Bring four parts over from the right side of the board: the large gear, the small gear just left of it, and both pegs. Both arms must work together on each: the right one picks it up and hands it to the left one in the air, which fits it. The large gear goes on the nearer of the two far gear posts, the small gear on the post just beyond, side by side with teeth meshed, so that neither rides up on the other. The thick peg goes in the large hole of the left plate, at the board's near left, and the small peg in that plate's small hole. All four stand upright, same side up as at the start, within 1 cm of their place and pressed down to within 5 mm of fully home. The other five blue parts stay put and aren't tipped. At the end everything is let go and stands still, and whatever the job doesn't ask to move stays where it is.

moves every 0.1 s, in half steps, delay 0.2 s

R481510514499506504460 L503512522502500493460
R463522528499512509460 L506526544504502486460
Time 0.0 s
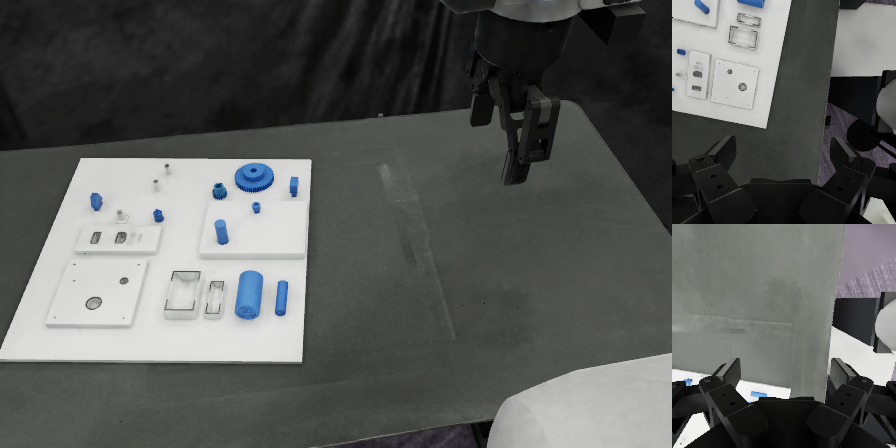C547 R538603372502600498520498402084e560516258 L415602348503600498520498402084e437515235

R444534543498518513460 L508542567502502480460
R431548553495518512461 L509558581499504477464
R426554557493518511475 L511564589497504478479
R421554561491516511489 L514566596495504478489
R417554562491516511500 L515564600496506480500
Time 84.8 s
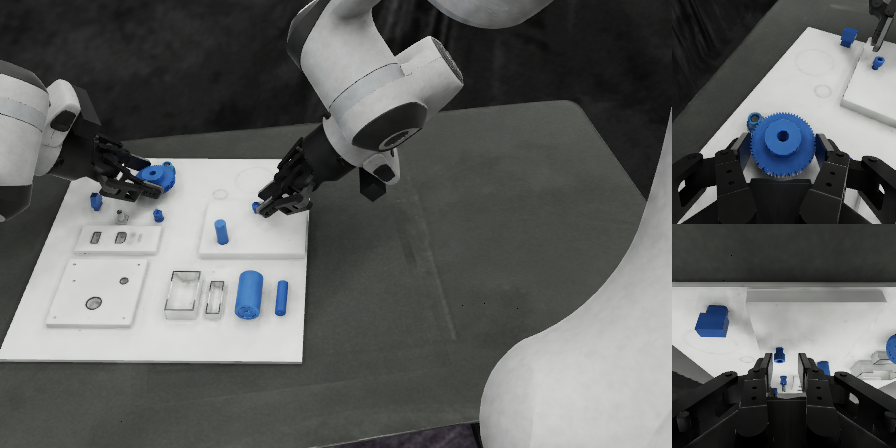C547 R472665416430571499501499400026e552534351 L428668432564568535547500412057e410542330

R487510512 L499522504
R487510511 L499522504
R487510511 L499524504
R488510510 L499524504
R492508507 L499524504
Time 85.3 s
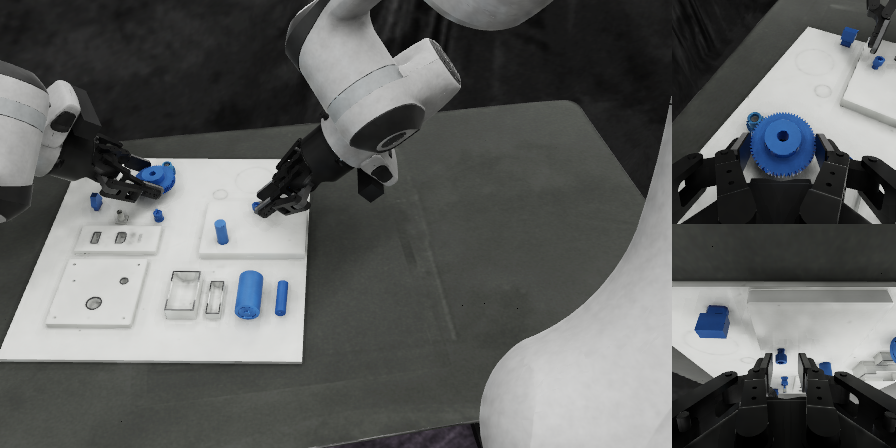C547 R471666417430571499501500400026e551535352 L428668432564568535547500412057e410542330

R495506506 L499524504
L499524504
L499524504
R504496499 L499522504
R504496499 L499520503
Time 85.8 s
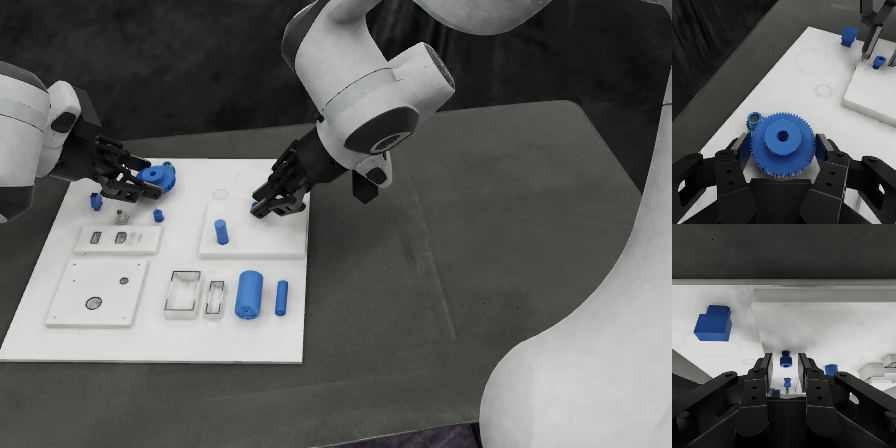C547 R469667418429571499501500400026e551537354 L428668432564568535548501412057e410542331

R503498497 L499516503
R503498497 L499506503
R503498497 L499494503
R503498497 L499492503
R503498497 L499492503
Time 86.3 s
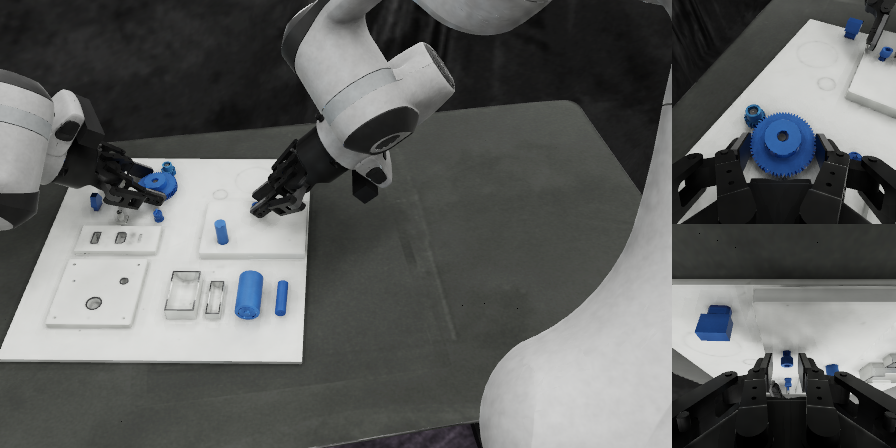C547 R469667418429570499501500400026e551537354 L428672432564568535548500412057e410544332

R503498497 L499492503
R503496497 L498492501
R503496497 L498492501
R503496497 L498494501
R503496497 L500494500
R503496497 L500494500
R501496497 L500494500
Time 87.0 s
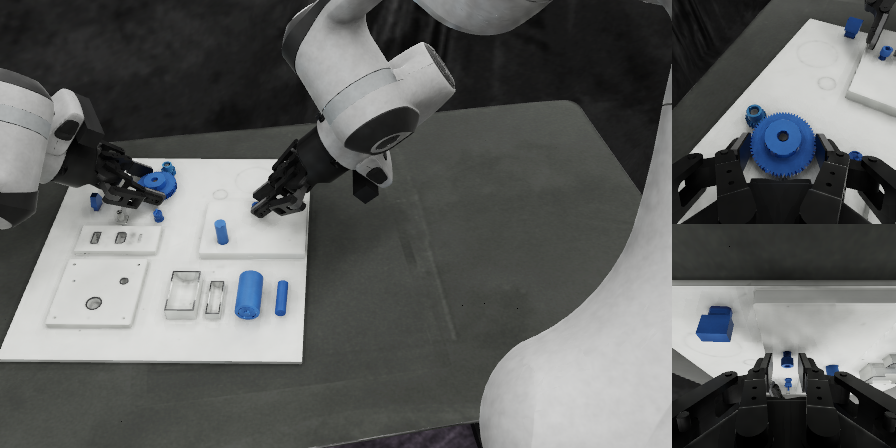C547 R469667418429571499501500400026e551537354 L427671432564568535547501412057e410544332

R501496496 L500494500
R501498496 L500494500
R501498496 L500494500
R501500496 L500496500
L499496498
L499496498
L499496498
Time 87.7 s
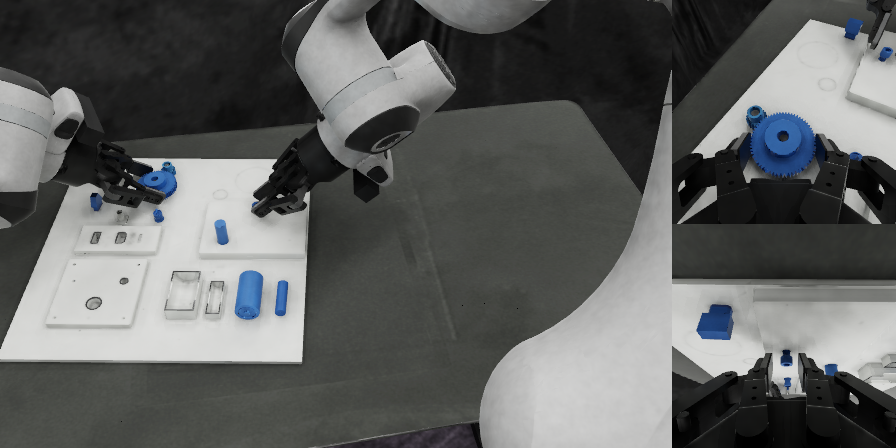C547 R470667418430571499501500400026e551537353 L427671432564568534547500412057e410544332

L499496498
L499496498
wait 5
R500500500500502500474 L499500498499500503514
R500500500500502500474 L499500498499500503514
R500500500500500500476 L499500498499500503514
R500500500500500500489 L501500497499500503511
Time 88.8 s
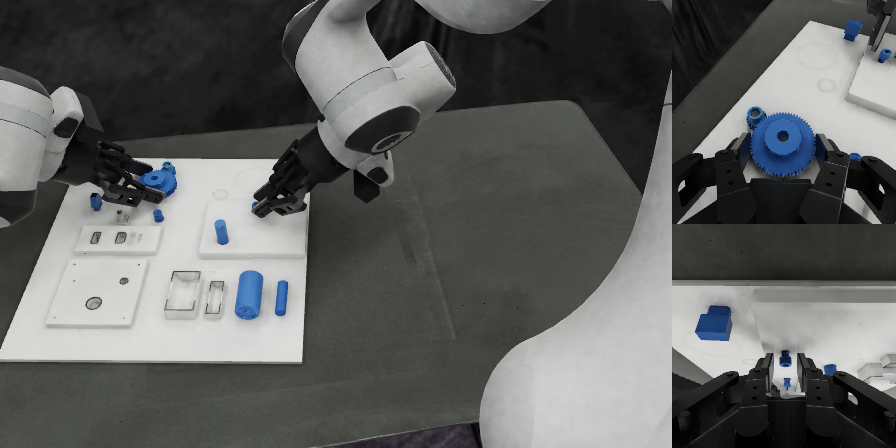C547 R470667418429571499501500400011e551537353 L427670433565568534547500412066e410544332

R500500500500500500488 L503504497
R500500500500500500488 L505508494
L506508494
L505508496
L504506499
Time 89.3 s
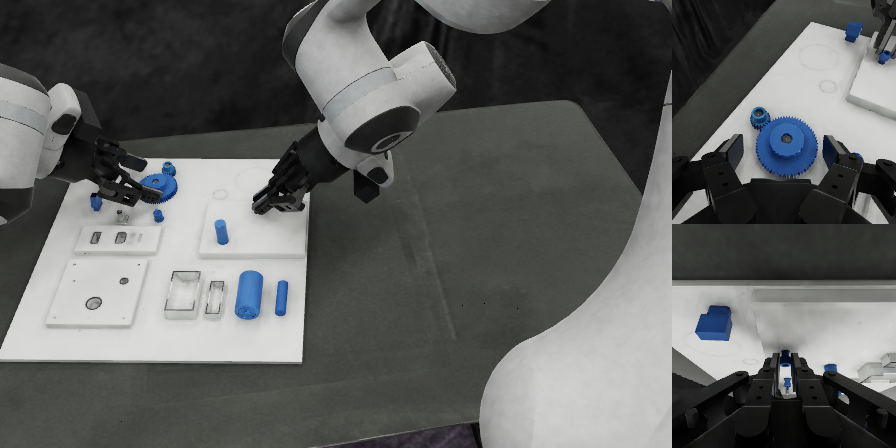C547 R470667418429571499501500400011e551537353 L427670432564569534547500412072e410544331

L502504499
hold
hold
hold
L492476502
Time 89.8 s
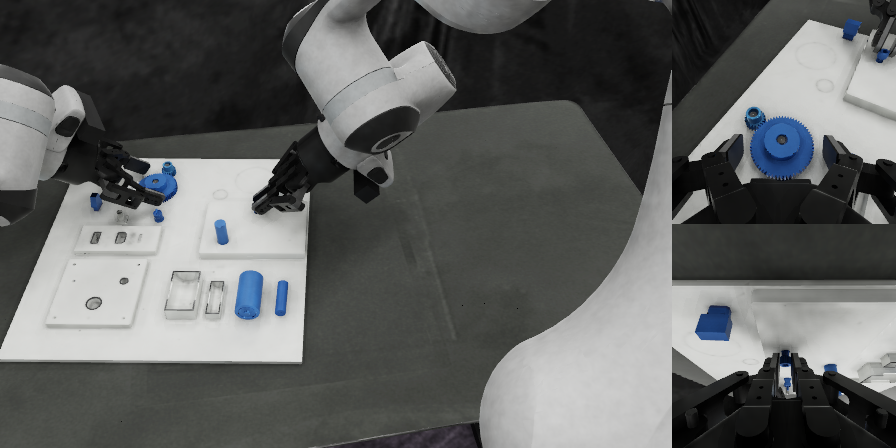C547 R470667418429571499501500400011e551537353 L428671432564569534547500412072e410543331

L490448501
R500492500 L489434493
R500484500 L493426483501504497500
R500472500 L503432451501514497500
R500464500 L510442424499522498500
